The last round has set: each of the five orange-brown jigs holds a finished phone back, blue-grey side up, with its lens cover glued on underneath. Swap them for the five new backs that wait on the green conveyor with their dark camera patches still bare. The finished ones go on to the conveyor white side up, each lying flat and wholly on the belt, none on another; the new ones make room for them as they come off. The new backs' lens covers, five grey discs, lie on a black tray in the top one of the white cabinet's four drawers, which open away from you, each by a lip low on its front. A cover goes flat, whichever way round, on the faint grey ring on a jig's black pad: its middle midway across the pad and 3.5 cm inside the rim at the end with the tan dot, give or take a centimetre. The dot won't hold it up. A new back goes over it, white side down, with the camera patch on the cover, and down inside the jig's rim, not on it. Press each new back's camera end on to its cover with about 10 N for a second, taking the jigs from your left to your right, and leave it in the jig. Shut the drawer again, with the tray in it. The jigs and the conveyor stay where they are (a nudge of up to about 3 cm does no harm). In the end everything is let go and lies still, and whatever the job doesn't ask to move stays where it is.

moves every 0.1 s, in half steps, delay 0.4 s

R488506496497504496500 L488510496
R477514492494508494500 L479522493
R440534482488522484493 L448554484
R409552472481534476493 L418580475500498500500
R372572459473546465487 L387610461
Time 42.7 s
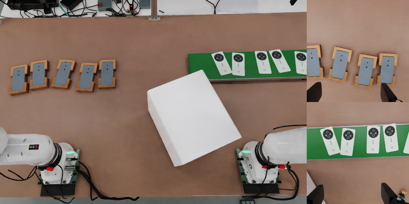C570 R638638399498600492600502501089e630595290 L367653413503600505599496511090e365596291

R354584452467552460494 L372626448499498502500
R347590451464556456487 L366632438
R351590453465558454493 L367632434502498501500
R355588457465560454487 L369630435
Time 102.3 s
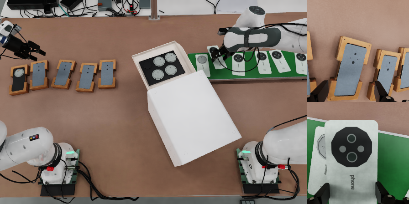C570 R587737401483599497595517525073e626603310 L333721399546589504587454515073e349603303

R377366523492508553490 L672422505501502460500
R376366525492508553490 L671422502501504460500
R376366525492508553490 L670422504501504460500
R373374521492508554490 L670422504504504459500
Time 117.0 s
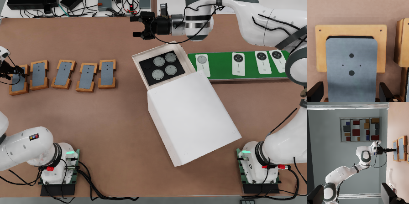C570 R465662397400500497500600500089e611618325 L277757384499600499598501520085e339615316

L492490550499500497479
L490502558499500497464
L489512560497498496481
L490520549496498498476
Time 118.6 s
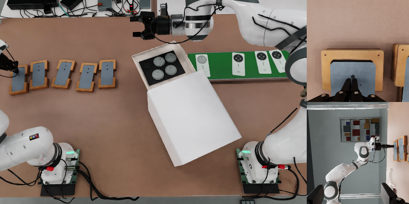C570 R465662397400500497500600500089e611618325 L275753394500600500598500520004e338618319

L504502497
L503504499
L503506499
L503512499
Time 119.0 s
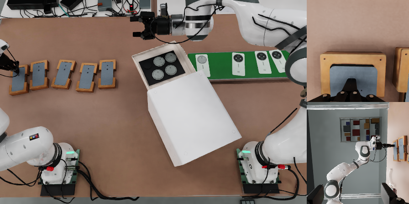C570 R465662397400500497500600500089e611618325 L275755395500600499598500520001e337620321

L503516499
L503518499
L503520499
L503520499
L503520499
L503520499
L503520499
L503520499
L503520499
L503520499
L503520499
L503522499
L503526499
L503526499
L503526499
L503526499
L503526499
L503526499
L503526499
L503526499
L503526499
L503526499
L503526499
L503526499
L503526499
L503526499
L503526499
L503526499
L503526499
L503516499
L503506499
L510486498503500499514
L517464498
L540458496503500499519
L562452490501500498506
L590460484501502498527
L611472475500502500522
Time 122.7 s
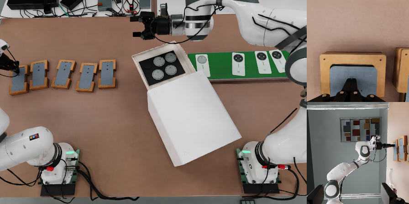C570 R465662397400500497500600500089e611618325 L275755395500600499598500520009e337620321

L619482468500502500540
L621486464501502503529
L610492463501502503540
L600494465503502504530
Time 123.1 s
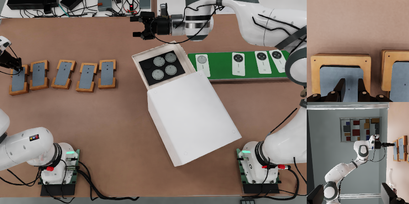C570 R465662397400500497500600500089e611618325 L282752397501600500598499521030e340617319

L577506466503504504524
L555518468503504504511
L531522471502502505507
L513520475
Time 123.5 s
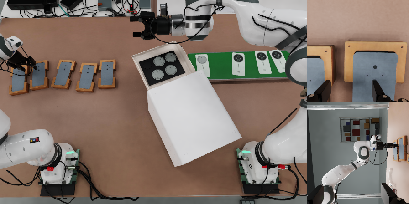C570 R465662397400500497500600500089e611618325 L299752397502600499598498521073e346613317

L504512480
L499506484
L500502487
L500500487
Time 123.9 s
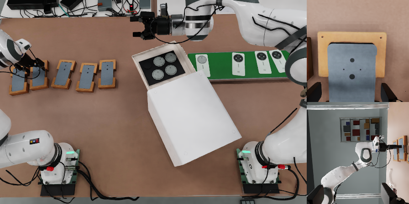C570 R465662397400500497500600500089e611618325 L307756395502600499598498521090e349612317

L500498487
L502498488
L503498490
L504496493
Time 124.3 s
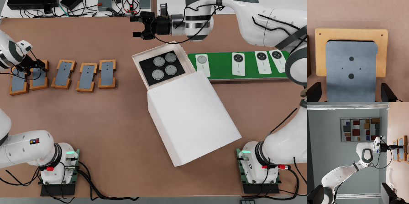C570 R465662397400500497500600500089e611618325 L308757394501600499598499521090e349612317

L505496496
L504498497
hold
L501498498
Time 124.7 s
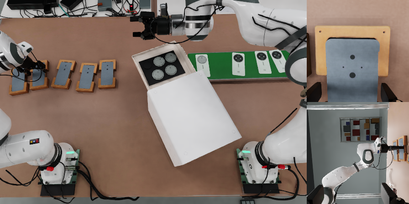C570 R465662397400500497500600500089e611618325 L307758393500600499598500520090e349612317

hold
hold
hold
hold
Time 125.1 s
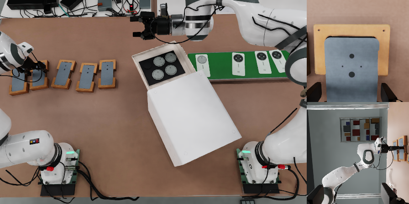C570 R465662397400500497500600500089e611618325 L308759393500600500598500520090e349612317

hold
L502496501
L502494501
L502492501
L502492501
L503494499
L503496499
L504498497
L504498497
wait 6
L500500500498500499491
L499500502500500500491
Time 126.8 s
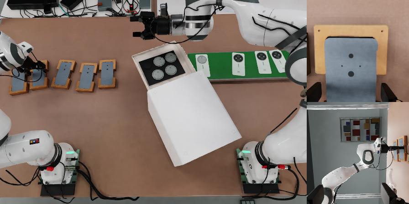C570 R465662397400500497500600500089e611618325 L308758393500600500598500520090e349612317

L499500502500500500486
L498500504500500500494
L498504504500500500494
L498508504
L498510504
L498514504
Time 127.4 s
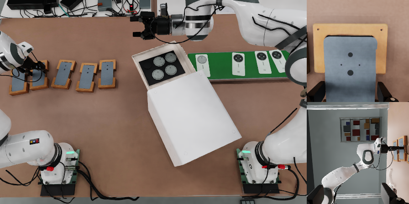C570 R465662397400500497500600500089e611618325 L308758392500600500598500520078e349612317

L497514505500500500491
L497514505500500500491
L497508505500500500492
L497502505500500500493
L497484505500500500493
L497466505500500500493
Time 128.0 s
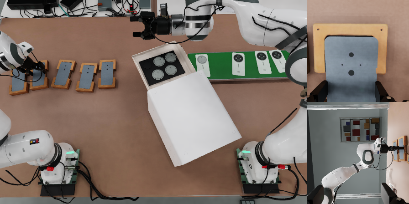C570 R465662397400500497500600500089e611618325 L308758392500600500598500520074e349612317

L497442505
L497424505
L503414504501500498490
L506412501502500496490
L533414502501502489490
L557416503502502483490
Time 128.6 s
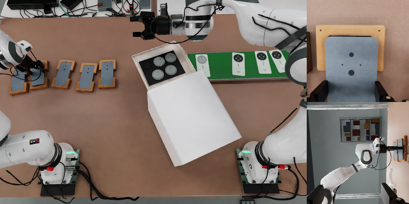C570 R465662397400500497500600500089e611618325 L308754393500600499598500520073e350610314

L600416508504502471490
L635416515508504459490
L662416518510506451490
L671416518509506448490
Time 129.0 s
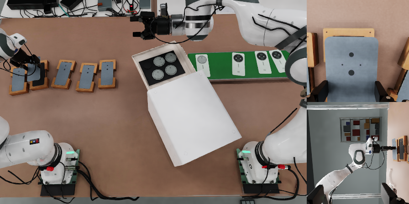C570 R465662397400500497500600500089e611618325 L311740393503600499598497520073e352604307

L674414518510506447490
L673414519511506445490
L674412522513506446490
L672412526513506446490
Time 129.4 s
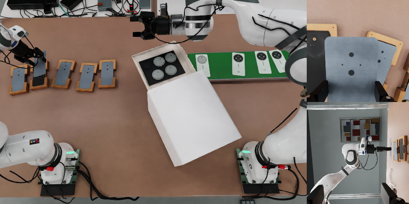C570 R465662397400500497500600500089e611618325 L331728394522598500596479519073e355600300

L673412528513506446490
L673410528513504446490
L671410532513504446490
L670408534514504444490
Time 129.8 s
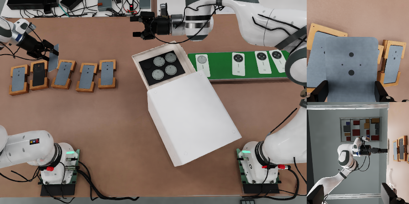C570 R465662397400500497500600500089e611618325 L358714395547588502587453517073e358597294

L670408534514504444490
L669406535516502445490
L670406538515502447490
L670406538513502446490
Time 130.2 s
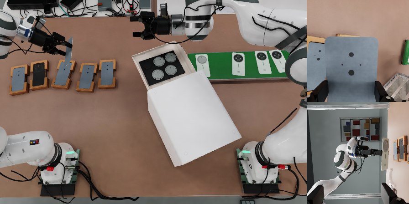C570 R465662397400500497500600500089e611618325 L385701397569572502571431513073e361596291

L669406540514502444490
L668408542514500444490
L664412546514500444490
L664416549511500445490
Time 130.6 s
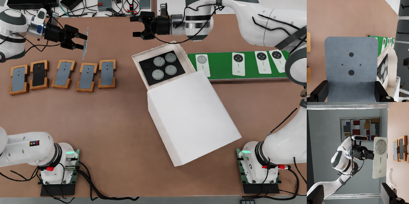C570 R465662397400500497500600500089e611618325 L412688398586551502550414509073e363596292

L654428550511500449490
L645436552510498456490
L624454552508496464490
L606466552508496472490
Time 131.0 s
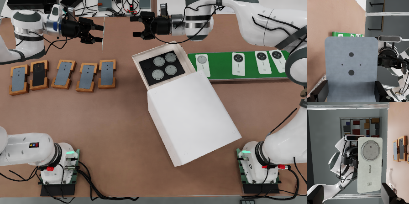C570 R465662397400500497500600500089e611618325 L439673399597526502526404505073e366597293

L572482552508494481490
L545492551507492488490
L523498551505490491490
L509500548506488494490
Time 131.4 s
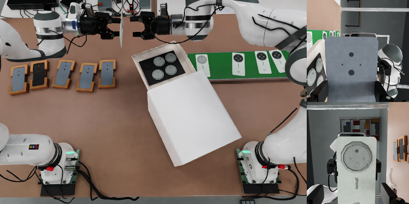C570 R465662397400500497500600500089e611618325 L461664399600507499507400503073e369599298

L505500546506488494490
L504500543506488494490
L507500542506490494490
L507500542506490494490
